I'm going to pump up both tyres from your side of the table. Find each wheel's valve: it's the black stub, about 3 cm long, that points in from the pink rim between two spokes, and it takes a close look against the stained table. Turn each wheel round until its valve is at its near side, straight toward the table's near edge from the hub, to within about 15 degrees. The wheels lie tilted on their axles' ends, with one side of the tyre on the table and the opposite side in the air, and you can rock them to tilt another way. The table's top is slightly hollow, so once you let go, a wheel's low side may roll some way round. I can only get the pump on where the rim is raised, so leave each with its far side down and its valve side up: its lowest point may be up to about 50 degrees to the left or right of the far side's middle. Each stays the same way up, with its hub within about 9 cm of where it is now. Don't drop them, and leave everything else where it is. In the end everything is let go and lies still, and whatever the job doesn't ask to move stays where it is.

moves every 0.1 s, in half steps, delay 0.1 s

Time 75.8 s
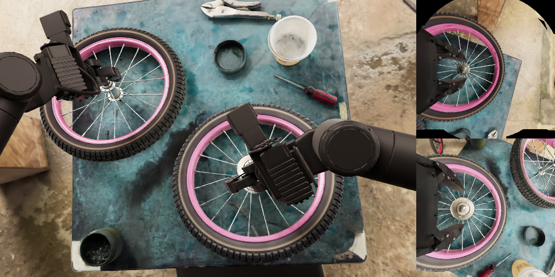C579 R505687259480598506587515548099e594610235 L414688317487596526594503533054e407592229

hold
R500478504500500500509 L500478500500500500540
R502454511500500500509 L501456502500500500540
R515422502503500501508 L508426486502500499540
R527402487 L514410465502500499527
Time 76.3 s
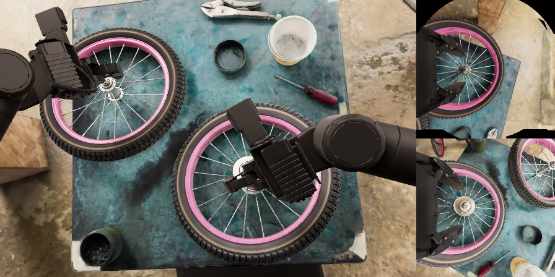C579 R506681259480598505587515547106e595607236 L414683316487596525594504533087e404590228

R533418477 L517428456502502499515
R529446475 L521454458502502499506
R525464472 L519474462
R521470477e526464493 L514478470
R517478482e521464496 L511480476
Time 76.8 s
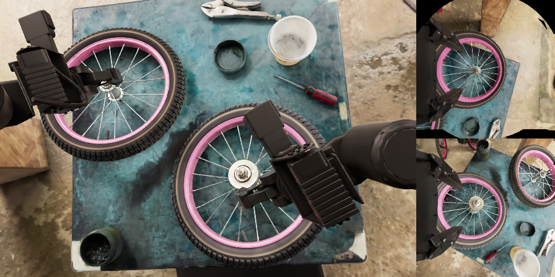C579 R513665253480598506587515548108e604599233 L417670305487596526594504533108e391585219

R516484485 L509484480
R512488485 L506488484
R510492486 L506492487
R508492490 L505492490
R508492490 L505492490
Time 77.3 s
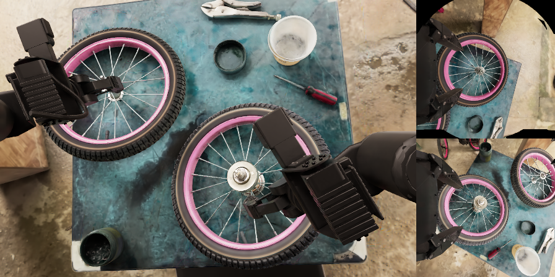C579 R516661250480598506587515548108e608594231 L419667300487596526594504533108e388585215

R508492490e509478499 L505494490
R506492491e509476499 L505494490
R508494495 L504494491
R504498495 L502496496
R502500496
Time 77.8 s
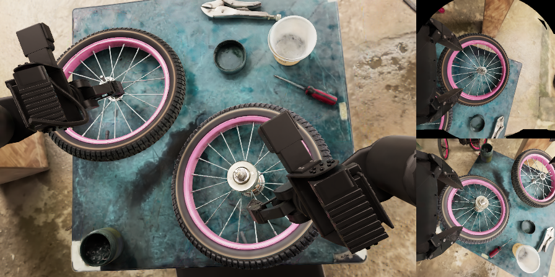C579 R518660248480598506587515548108e609591231 L419666298487596526594504533108e386585214

hold
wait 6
R484510505499498491500
R468520509499498484500
R448530512499496479494
R445538514499494472494e395512576
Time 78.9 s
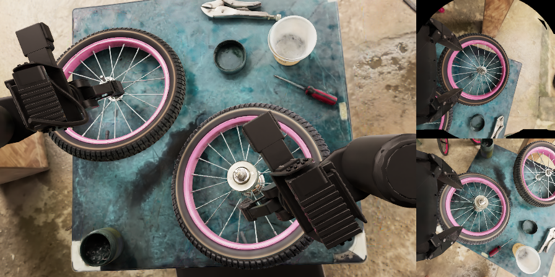C579 R514662249488599506587507548108e602594236 L420666298487596526594504533108e386584214

R458528508498496482495e422490557
R465532513501496483492
R464546518501496476494
R463542509500496481500
R472548508500498488495e438486525
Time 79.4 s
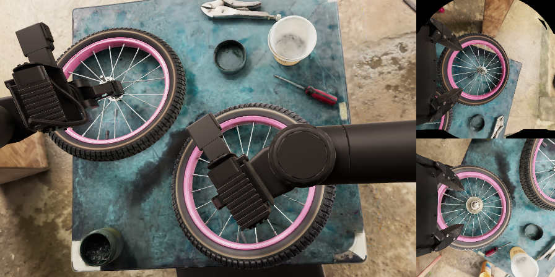C579 R504672252508600505585491551098e580596249 L420666298487596526594504533108e386584213

R479562511499500491500e445484521
R486554516502498492500
R495550510
R499546506e480492506
R503538501e482482509
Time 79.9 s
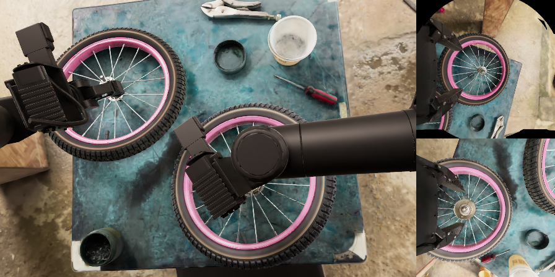C579 R499685254512599504584487552094e569596253 L420666298487596526594504533108e386584213

R505514508502500499484
R505504508498500501484
R506502510495502503487
R508502512493504507495e510474505
R510500515492504510500e518470503
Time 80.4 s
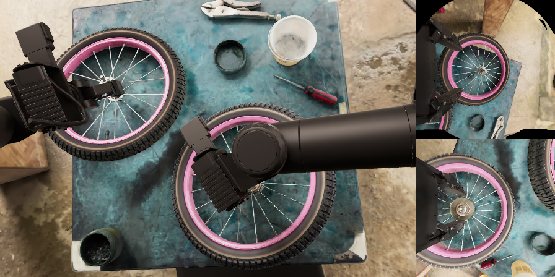C579 R500689254510599501585491552078e569593253 L420666298487596526594504533108e386584213

R517498520494502509500
R517500515492502510500
R516500514495502510500
R510498512498504508500
R510498508498504508500
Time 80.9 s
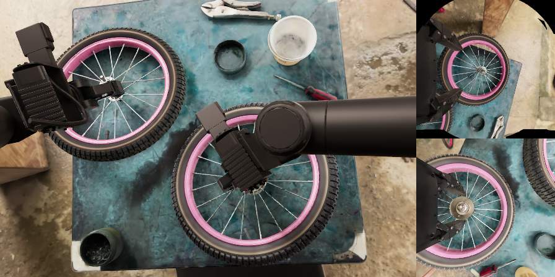C579 R503689257501600494586502550078e575590253 L420666298487596526594504533108e386584213

R509500504495502510500
R508500505497500507500
R506500506
R503500505499502503500
hold
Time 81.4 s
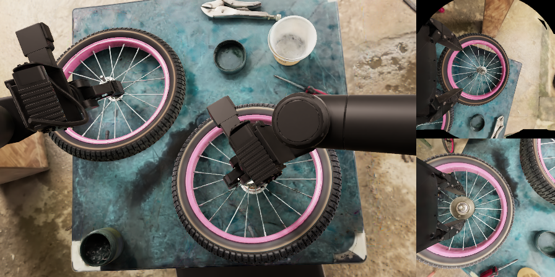C579 R505689258495600492587508549078e579589251 L420666298487596526594504533108e386584213

hold
hold
hold
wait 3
R501500502500500500530
R501500502500500500530
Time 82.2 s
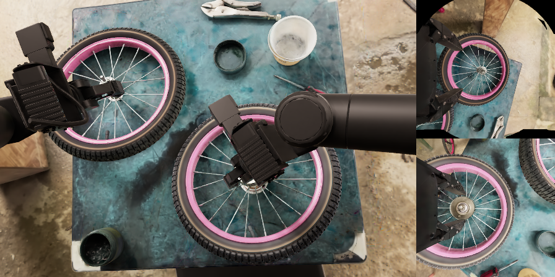C579 R505689258494599491587509549081e580589251 L420666298487596526594504533108e386584213

R501500497500500500523
R499500498500498500509
hold
hold
hold
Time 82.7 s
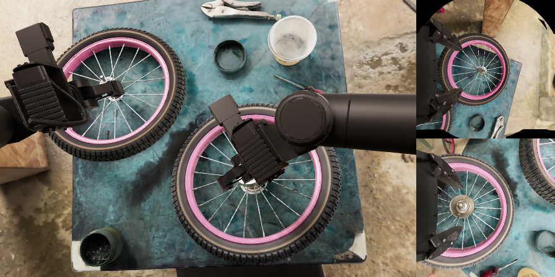C579 R505689258495599492587509549109e580589251 L420666298487596526594504533108e386584213

hold
hold
hold
hold
hold
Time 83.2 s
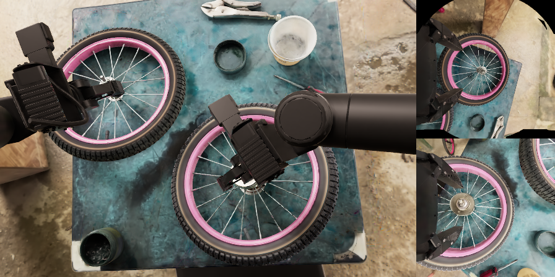C579 R505689258495599492587509549109e580589251 L420666298487596526594504533108e386584213

hold
hold
hold
hold
R497478502
R493458507
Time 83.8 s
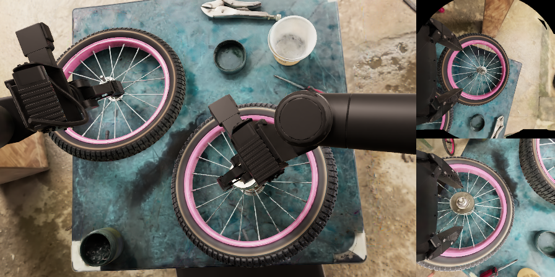C579 R505688258495599491587509549109e580588251 L420666298487596526594504533108e386584213

R492422503
R496400493
R505394478
R515400464e549466481
R520426464e545476481
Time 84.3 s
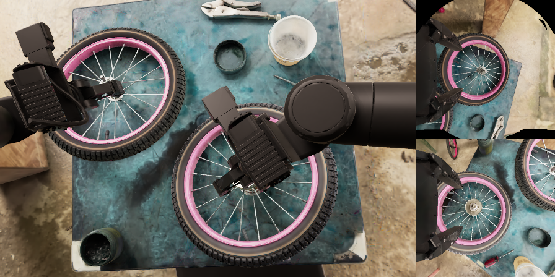C579 R506667255495599491587508549109e584580251 L420666298487596526594504533108e386584213

R516448469
R510474482
R501490494
hold
hold
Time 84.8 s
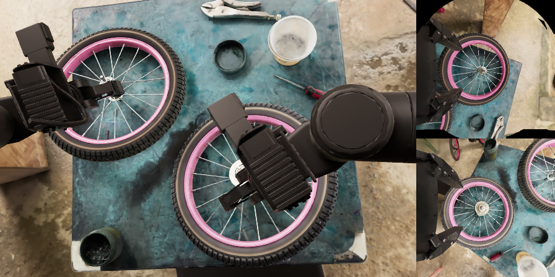C579 R508659250495599492586509549109e590577248 L420666298487596526594504533108e386584213

hold
hold
hold
hold
hold
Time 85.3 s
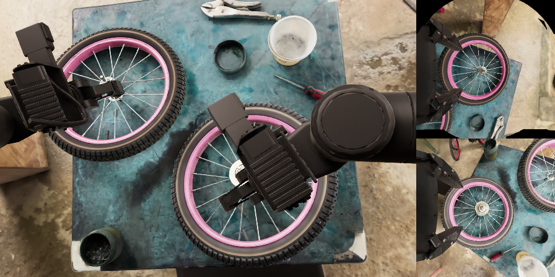C579 R508659250495599492587509549109e590577248 L420666298487596526594504533108e386584213

hold
hold
hold
hold
hold
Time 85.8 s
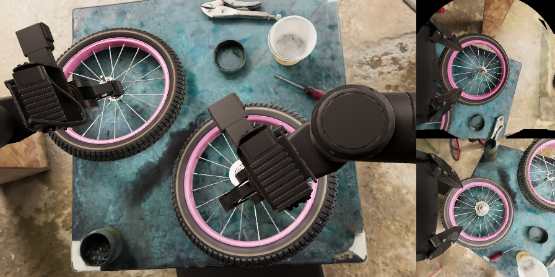C579 R508659250495599492587509549109e590577248 L420666298487596526594504533108e386584213

done
